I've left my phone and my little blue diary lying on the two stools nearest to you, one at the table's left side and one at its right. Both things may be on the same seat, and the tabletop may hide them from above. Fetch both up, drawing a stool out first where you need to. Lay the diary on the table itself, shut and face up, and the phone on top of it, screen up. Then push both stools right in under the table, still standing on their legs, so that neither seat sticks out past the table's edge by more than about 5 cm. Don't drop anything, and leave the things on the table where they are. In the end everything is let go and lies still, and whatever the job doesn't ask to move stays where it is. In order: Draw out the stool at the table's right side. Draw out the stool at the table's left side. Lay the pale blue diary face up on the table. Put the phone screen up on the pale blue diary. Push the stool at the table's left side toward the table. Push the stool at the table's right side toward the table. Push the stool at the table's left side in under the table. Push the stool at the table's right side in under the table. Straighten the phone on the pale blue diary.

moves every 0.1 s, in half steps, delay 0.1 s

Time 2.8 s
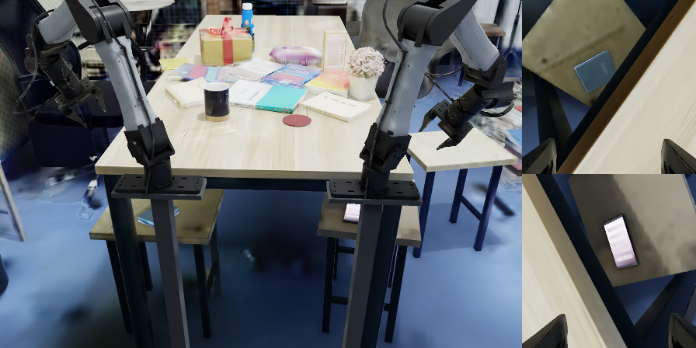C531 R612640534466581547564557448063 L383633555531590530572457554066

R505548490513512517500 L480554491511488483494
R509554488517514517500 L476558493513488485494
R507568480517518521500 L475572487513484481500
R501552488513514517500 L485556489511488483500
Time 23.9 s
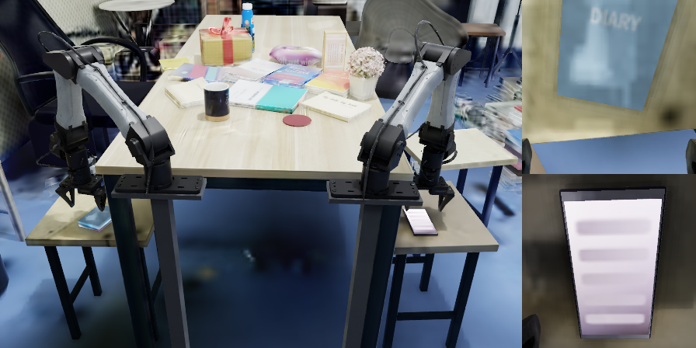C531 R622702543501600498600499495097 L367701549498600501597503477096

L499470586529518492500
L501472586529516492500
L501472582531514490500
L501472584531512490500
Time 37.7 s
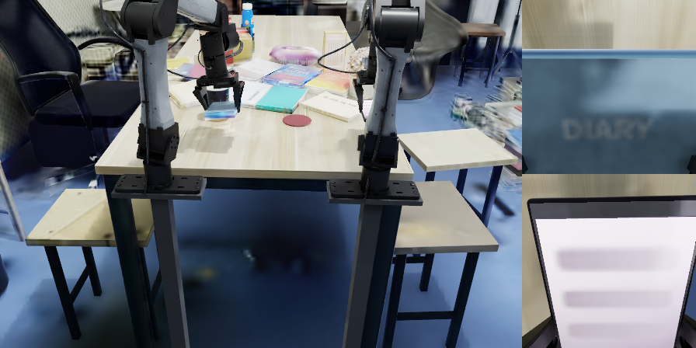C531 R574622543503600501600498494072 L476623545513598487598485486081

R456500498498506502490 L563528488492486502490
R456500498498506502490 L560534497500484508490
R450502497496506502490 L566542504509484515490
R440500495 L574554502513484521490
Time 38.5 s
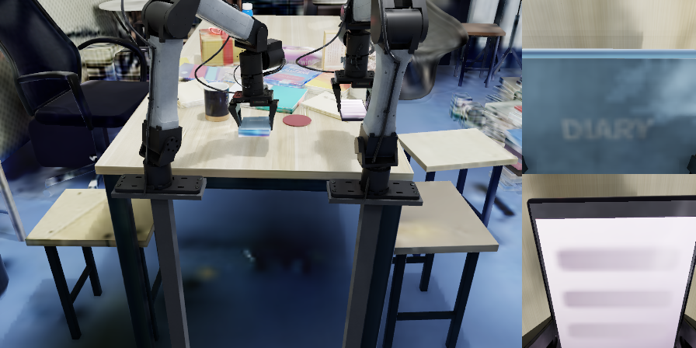C531 R559620541502600500600498495072 L497634540506600492599494489081

R460494502 L535536518513488515490
R466494506502506502490 L521534521512488509490
R469492508504504502490 L513532523510490507490
R471492508 L505534518506492506490
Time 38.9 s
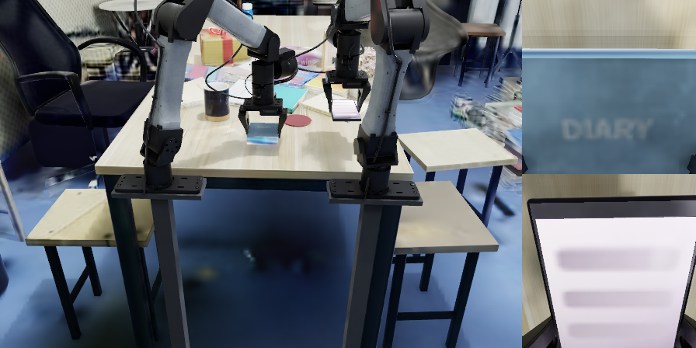C531 R553620539502600500600498495072 L502639541502600497600498492081

R479492511 L497538510502494508490
R485494511 L496540506502496508490
R489494513 L494540504500496508490
R489494513 L494540504499496510490
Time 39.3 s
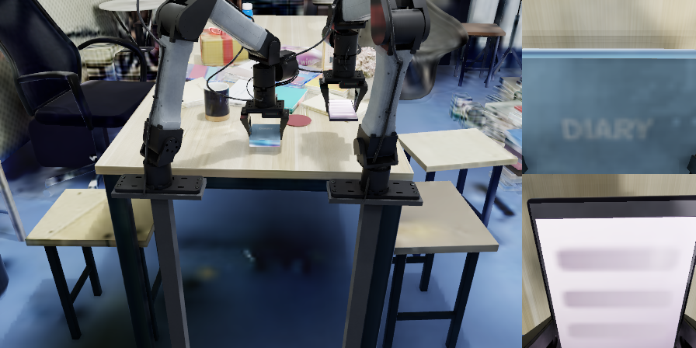C531 R552620539502600500600498495072 L503641543503600499600497493081

R489494513 L494536502499496510490
R489494513 L492536502500496508490
R489494513 L494530502500496508490
R491498510 L494528502500496508490
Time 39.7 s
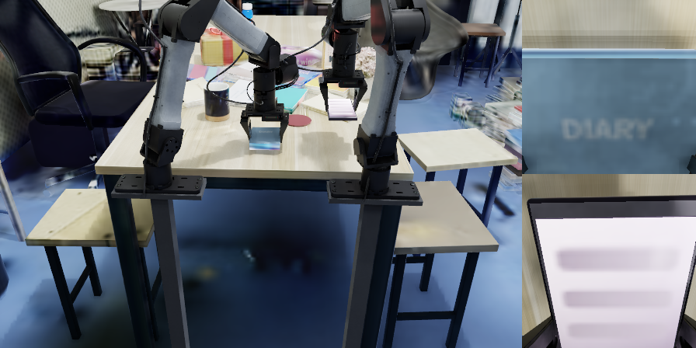C531 R551619540502600501600498494072 L503643543502600499600498493081

R496502506 L494524504500496508490
R498504502 L494524504500496508490
L494524504500496508490
L494524504500496508490
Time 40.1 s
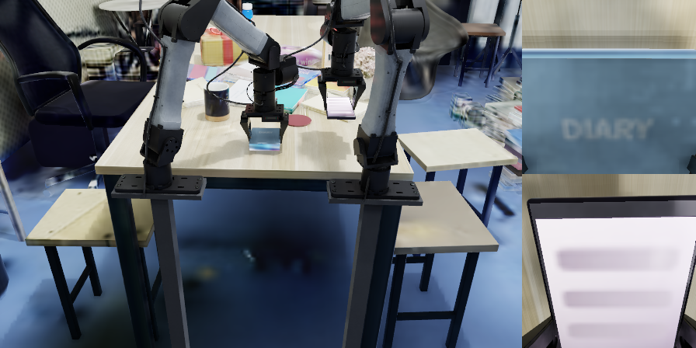C531 R551619541502600502600498494072 L503644542502600499600498493081

L496518502500496506490
L498508502
L498506502
L498504502
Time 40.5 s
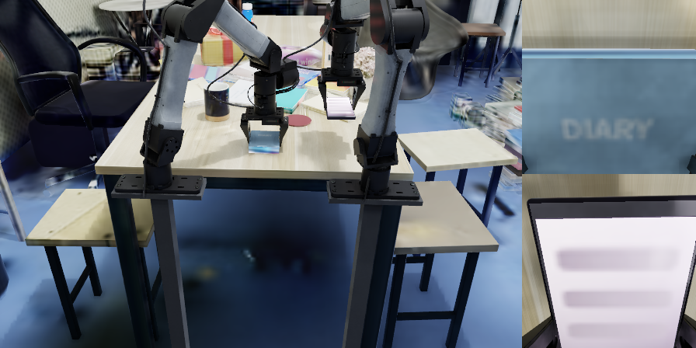C531 R551619541502600501600498494072 L502646543500600499600500494081

L498504502
L498504500500500502517
L498504500500500502517
L498502500500500502513
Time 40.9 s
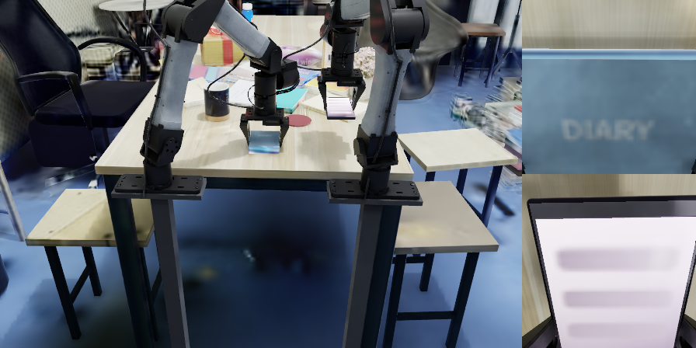C531 R550619541502600501600498494072 L502646543499600499600501495090

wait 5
L502484500
L502468500
L502438504
L507412510504500494500
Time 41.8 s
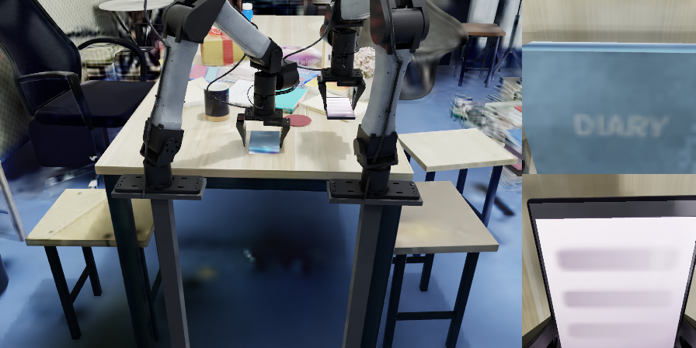C531 R550619541502600501600498494072 L500645542496600497600504495097

L511398515507498488500
L493400526505494484500
L470410530501488482500
L450420535497484480500
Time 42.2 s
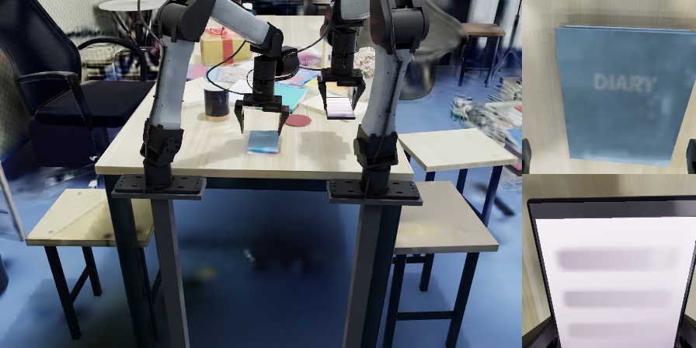C531 R550619541502600501600498494072 L498635542494600495600506497097

L466436526497490480500
R492502500 L467440522497492480500
R486504501 L461442522495492480500
R480506501 L442440527495488478500
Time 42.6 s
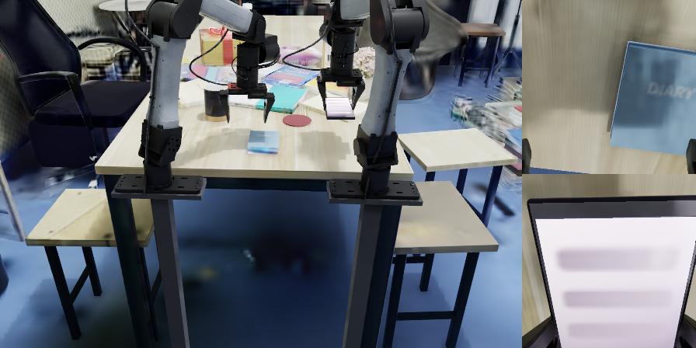C531 R550619540502600501600498495072 L488629546497599490600504507097

R486506501 L464446526499492478500
R472508504 L463452524501494478493
R456512506 L455458523501494480493
R444516507500506500490 L434460526499488482500
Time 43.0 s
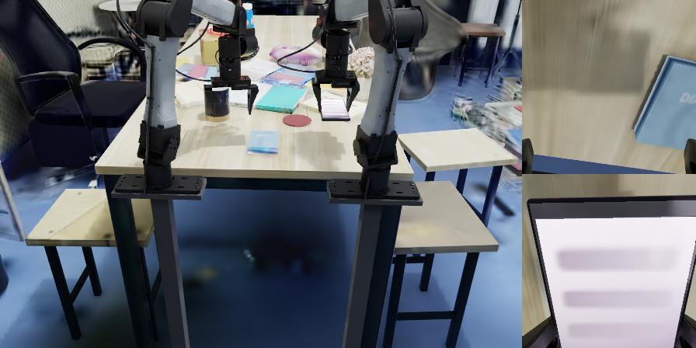C531 R546620540502600500600498496072 L478626550502599485599501517093

R460512504500508500490 L455464521503494482500
R458512506502510500490 L455466521505494482493
R450514507502510500490 L449464521505494482493
R437518509502508500490 L432464526503490484500
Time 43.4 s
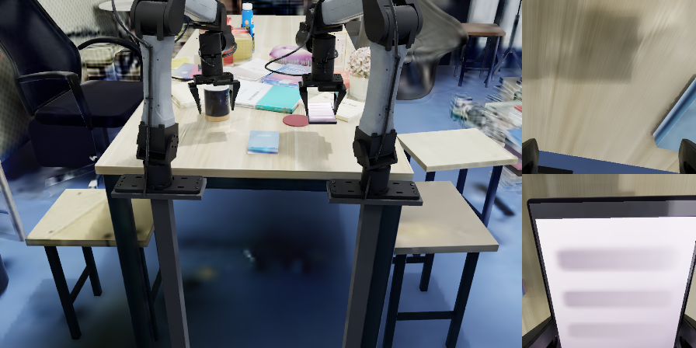C531 R537623541502600500600498497072 L467625553506598482597499525086

R456514506502508500490 L453466523505494484500
R456512506502510500490 L454470525507496484494
R450512507502510500490 L447476523505494484494
R435518508502508500490 L430480526505490486500
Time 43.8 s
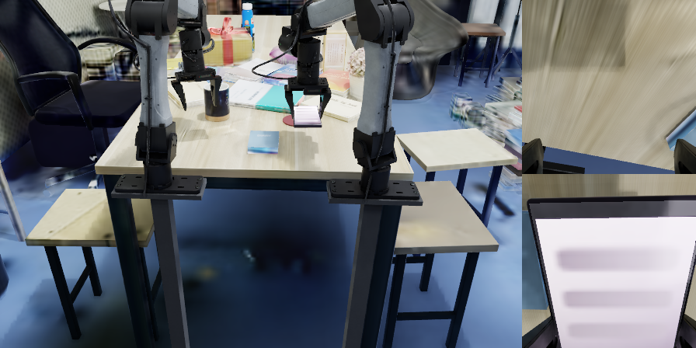C531 R528625541502600500600498496072 L456623556510598481594497533080

R456516506502508500490 L451484521505494488500
R460514506502508500490 L453488521505494488493
R458514508502508500490 L445488523503494488493
R446520507502506500490 L426490528503488488500
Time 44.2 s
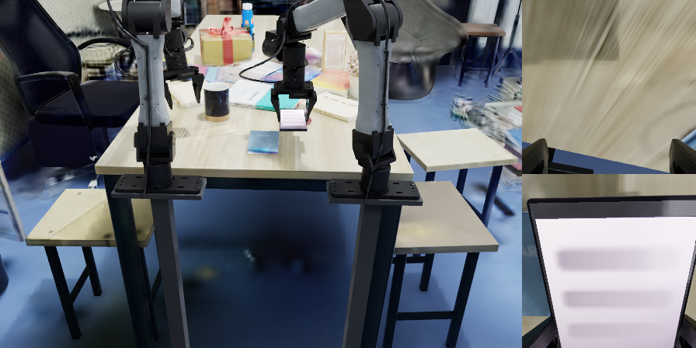C531 R519628542501600500600499496072 L445622558514597481591495541074

R462516504502506500490 L447490523505494488500
R466518504502508498490 L449492521507494488493
R461518508502508500490 L443492521507494490493
R453524509502506500490 L426494526507490490500
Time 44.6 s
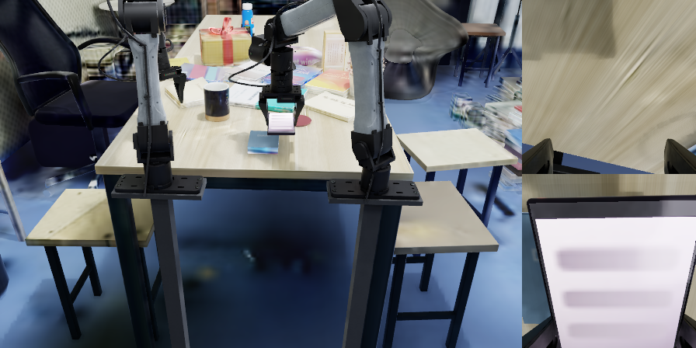C531 R511631542501600500600499495072 L434623561518596480587494548068

R468520506502506498490 L447494521507494490500
R476518505502506498490 L445496521506496492493
R478518507502506500490 L439496521508494492493
R475522509 L423498524508490492500
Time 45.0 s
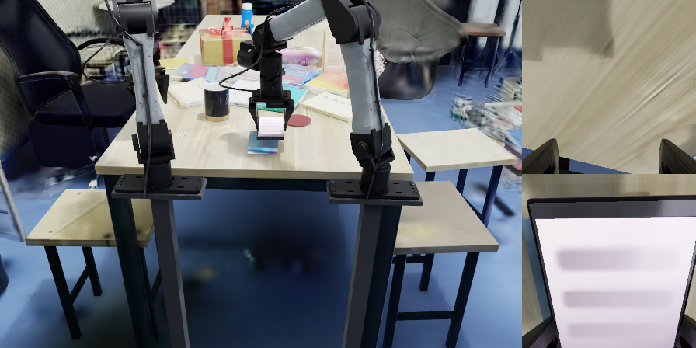C531 R505634542501600500600499495072 L423625563521596481584493554062

R484518505 L441496519506494494500
R492516504 L443500519506494494493
R496514504 L437504520508494496493
R496518504 L421510520508490496500
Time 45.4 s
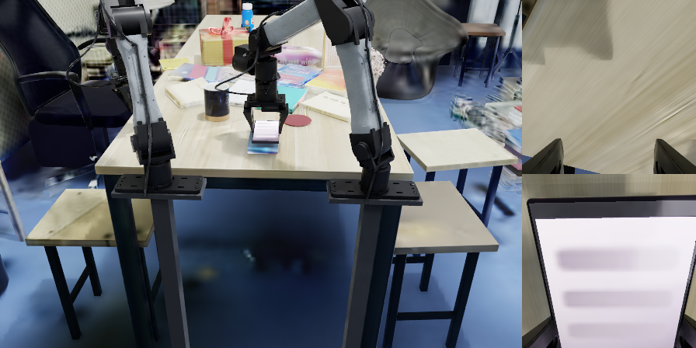C531 R502637543501600500600499494072 L412627566523596482579492560055

R500516502 L439506515508494496500
R504520498 L441506517508496498493
R506522498 L435508520508494500493
R508524496 L419514521508492500500
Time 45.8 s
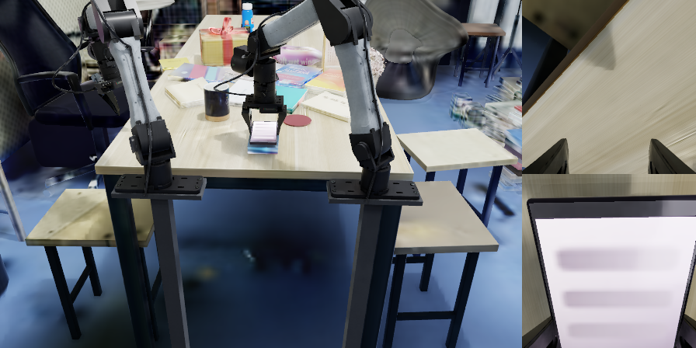C531 R501638544500600502600500494072 L401631568525596484575491565049

R512524493498502494490 L437510512506494498500
R515524489496502494490 L439514511506494500493
R515526489496502494490 L437516514506494500493
R517526489496502494490 L423524516508492502500
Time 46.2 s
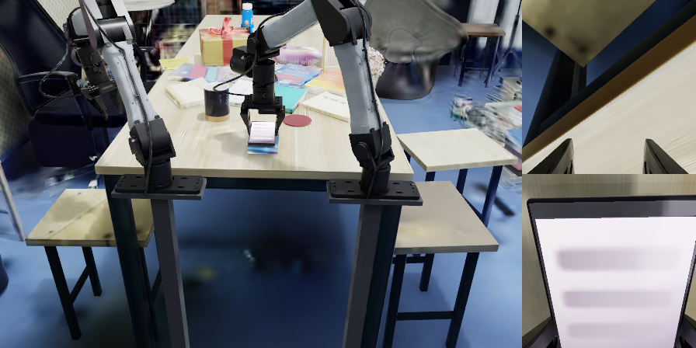C531 R500639545499600502600501494072 L391635570525596486571491570043

R517524487496502494490 L439520511506494500500
R519522487496502494490 L441522509506494502492
R517520489496502494490 L435524516508494504492
R517520487496502494490 L423532516510490505500
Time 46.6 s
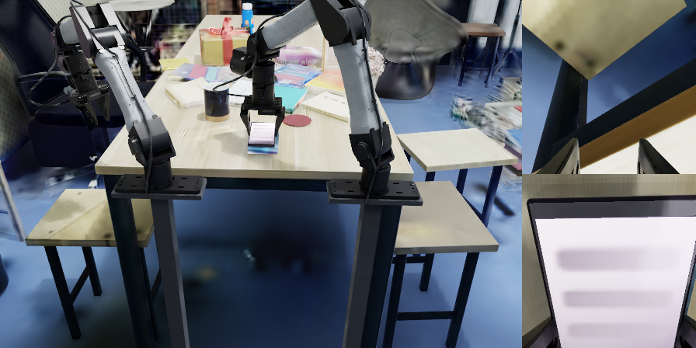C531 R500640545499600503600501494072 L381641571525596487567492574035

R517520487496502494490 L439524511508492504500
R515516491496502494490 L441528509508492504492
R508508496 L437532516510492509492
R506504500 L429542516508490508500
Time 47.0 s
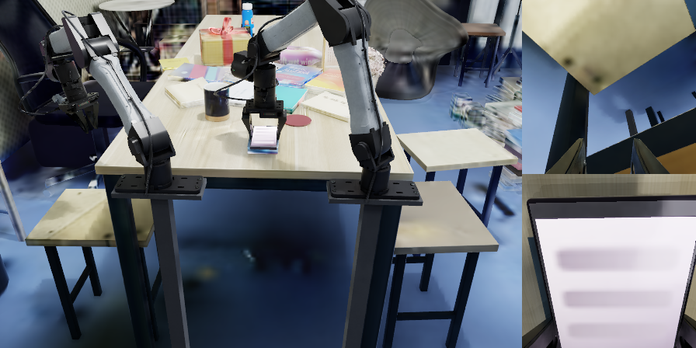C531 R501641543501600501600499494072 L372648572524597489563493577028

R506504498 L444532507506492504500
R506504498 L444534505506490506500
R506504498 L439538511509488511500
R506504500 L431546512509484511500
